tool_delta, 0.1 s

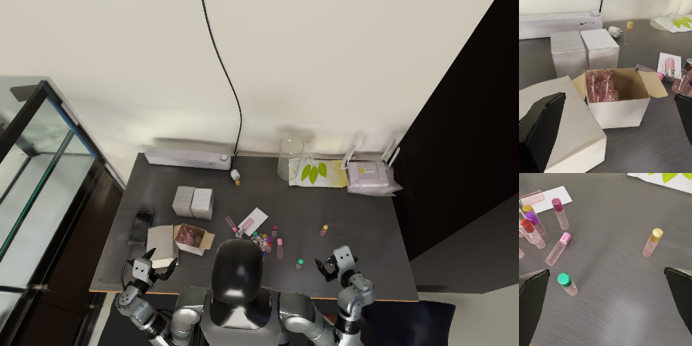R 241 907 285, -33 57 75, 92 2 39, 82. L -309 923 289, 39 25 89, 92 -4 -39, 82. Camera 1103, 1 83 56, 100 -1 0

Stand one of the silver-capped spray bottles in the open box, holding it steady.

R511489526511504496500
